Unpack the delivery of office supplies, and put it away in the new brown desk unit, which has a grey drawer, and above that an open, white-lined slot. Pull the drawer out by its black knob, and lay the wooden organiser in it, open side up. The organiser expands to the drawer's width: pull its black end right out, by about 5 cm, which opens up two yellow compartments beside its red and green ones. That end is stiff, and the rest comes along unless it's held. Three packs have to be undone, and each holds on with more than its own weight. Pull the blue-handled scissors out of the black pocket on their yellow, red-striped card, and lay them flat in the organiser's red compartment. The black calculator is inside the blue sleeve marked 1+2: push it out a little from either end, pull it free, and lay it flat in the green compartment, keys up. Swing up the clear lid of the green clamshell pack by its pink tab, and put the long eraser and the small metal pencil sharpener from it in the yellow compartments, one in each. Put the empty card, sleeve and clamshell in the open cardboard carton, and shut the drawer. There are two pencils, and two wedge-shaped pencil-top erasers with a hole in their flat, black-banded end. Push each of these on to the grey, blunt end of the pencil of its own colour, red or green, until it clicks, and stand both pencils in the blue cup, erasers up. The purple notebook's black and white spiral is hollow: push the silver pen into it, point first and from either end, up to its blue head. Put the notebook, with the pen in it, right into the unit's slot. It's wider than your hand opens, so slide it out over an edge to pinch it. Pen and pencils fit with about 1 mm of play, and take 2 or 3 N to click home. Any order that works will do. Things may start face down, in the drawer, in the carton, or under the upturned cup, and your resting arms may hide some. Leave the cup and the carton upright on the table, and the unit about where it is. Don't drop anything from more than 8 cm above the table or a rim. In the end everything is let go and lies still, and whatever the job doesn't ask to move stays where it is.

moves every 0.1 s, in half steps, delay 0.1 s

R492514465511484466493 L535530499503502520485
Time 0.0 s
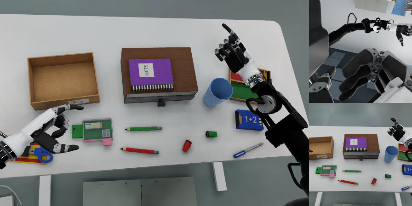C568 R582666372447429546505552586093e637657266 L481677298599490499503515599091e433629218

R484530432520468430493 L570560498509504541485
R490538418524464421490 L587562493510506543482
R489536414526462420493 L589558492509506541488
R486534411529460424491 L594558493511506541483
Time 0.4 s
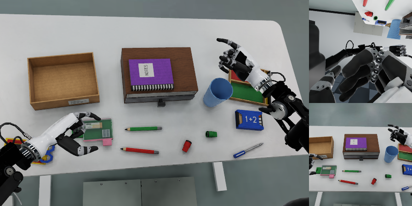C568 R578674354407466515504531595080e647649264 L497691296597524496502510600065e433633219

R484536409530458426493 L596554497510506539488
R481540406532454427490 L597554499510506539482
R481540406533452429493 L598554500511508541487
R481544408534450433490 L594558502513508546486
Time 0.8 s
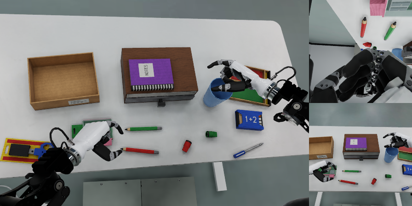C568 R574684334404521479481511598065e654639262 L513706295582557495503505600040e438644226

R479544406537448436493 L590562503516508550491
R479550406539446438490 L569562504513508540500
R475550407540442441492 L551566503511508532500
R476556413542440447490 L524542504505502519500e541554499
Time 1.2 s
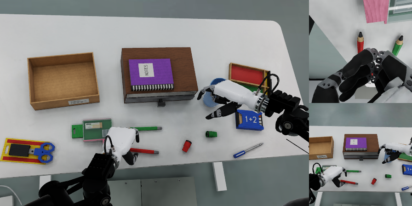C568 R570696314439569460445501584050e654633264 L523719296561580498508497600033e446656234

R476560418542438449493 L518510499e521532484
R477568430545440453500 L508506492
R477570438548438456500 L503504495
R484574457540452464500
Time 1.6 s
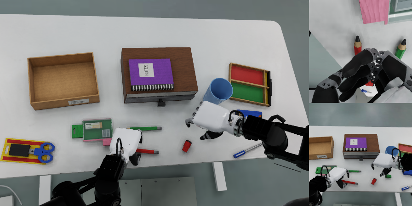C568 R567711302485595473415502553045e649633269 L525720296560580497507498600033e450661233

R487574476531466475500 Le507514479
R494546487515482488500 Le507514479
R498514492 L503506489
hold
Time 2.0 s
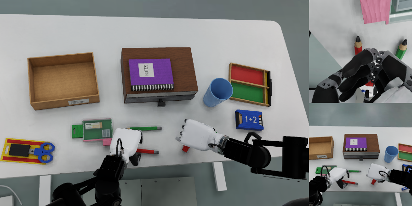C568 R566719299496598481410504543045e645636271 L525721295560580497508498600033e450662231

L498496507
L499498504
hold
hold
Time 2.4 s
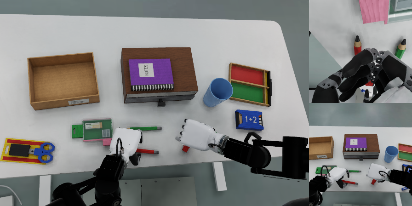C568 R566719299496598481410504543045e645636271 L525720296560580497507498600033e451662231

hold
hold
hold
L500504500
L500508500
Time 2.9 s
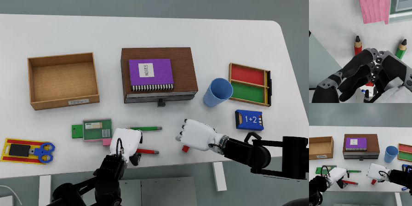C568 R566719299496598482410504543045e645636271 L525721296560580497507498600033e451663230

L502510499
L503512497e511518478
L503512497e514520474
L505518488
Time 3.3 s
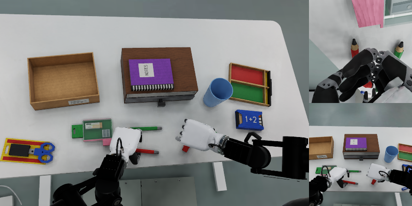C568 R566719299496598482410504543045e645636271 L525723295560580498508497600033e452665229

L503512495
L500508500
L502508499e511514480
L502510499e514518475
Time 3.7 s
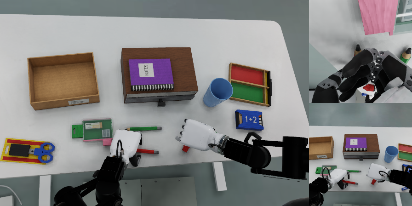C568 R566719299496598482410504543045e645636271 L525724296560580498507497600033e454667227

L504516491
L501512496
L500500500
L500500500500500500500
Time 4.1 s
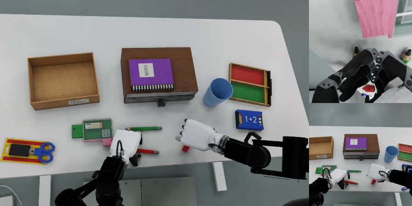C568 R566718299496598482410504543045e645636271 L525725296561579498508497600033e455668225

L498506501
hold
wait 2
R500506500
R500512500
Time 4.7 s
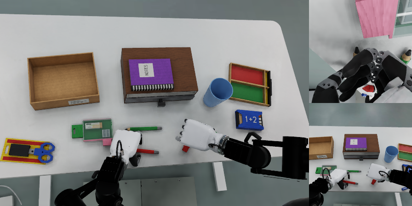C568 R566719300495598482410504543045e645636271 L525725296561580498508497600033e455668225

R499514498
R499516496
R499516496498502501500
R501516496
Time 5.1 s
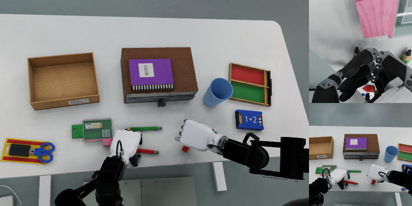C568 R566722300495598482410504543045e644637272 L525725296561580498508497600033e455668225

R501514498
R501516498e489498507
R499514498e489498507
R498510501
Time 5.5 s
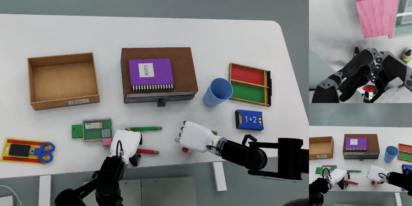C568 R566724299495598481410504543045e643638272 L525725296561580498508497600033e455668225

R498510501
R499512498
R501512498
R501512498
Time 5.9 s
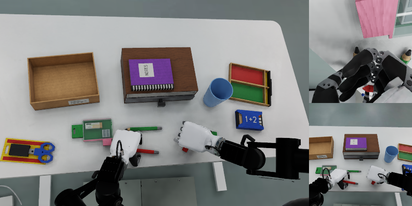C568 R566725300495598482410503543044e643639272 L525725296561580498508497600033e455668225

R500500500
R500500500500500500500
R499498498
hold
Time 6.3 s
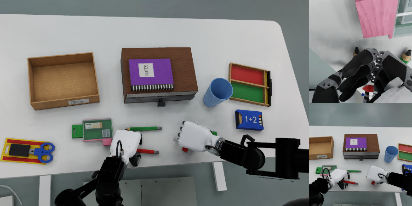C568 R566725300495598482410503543044e643639272 L525725296561580498508497600033e455668225

hold
hold
R499498496 L501500498
R500496492498500499500 L501500496498500501500
R498496494
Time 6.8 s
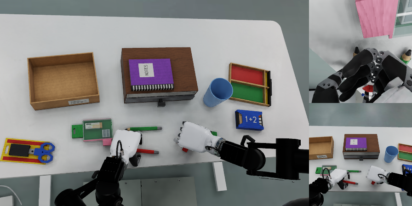C568 R566725299495598481410504543044e643639272 L525725295560580498508497600033e455669224

Le506506490
L502502499499500498480e509510487
L503506495499500498480
L498506501500500500494
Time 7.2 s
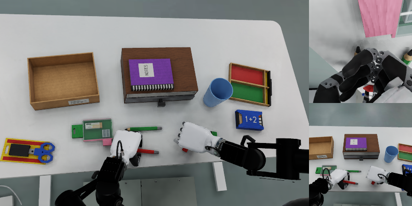C568 R566725299495598481410504543044e643638272 L525726295561579497508497600012e456669223

hold
R499500498500500500460 L501500502500500500490
R500500500500500500460 L498500501500500500490
R500500500500500500486 L498500501500500500494
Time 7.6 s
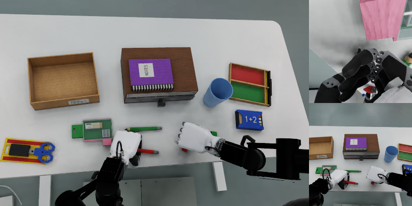C568 R566725299495598481410504543019e643638272 L525726295561579497508498600010e456669223

R500500500500502500486 L499500502500500500494
R501500502500502500485 L500500500500500500494
hold
hold
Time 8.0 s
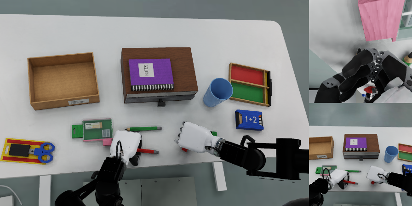C568 R566725299495598481410504544019e644637272 L525726295561579497508497600010e456669223

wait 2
R500472500
R500444500
R497414505483506513490
R497400505464516526490 Le512512484
R496392516455522533490 Le517514479
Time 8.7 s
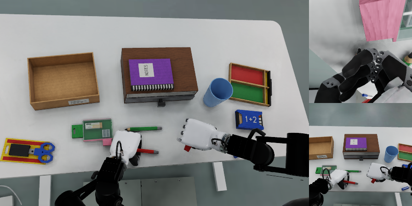C568 R565709297484593466413503548019e647631271 L524725296560580498508497600010e456670222

R492394515449522535490 L506504492
R485400523446526537490 L501470502
R479406520443528540490 L499442502
R474420519441528541490 L500432506486498471494e496498478
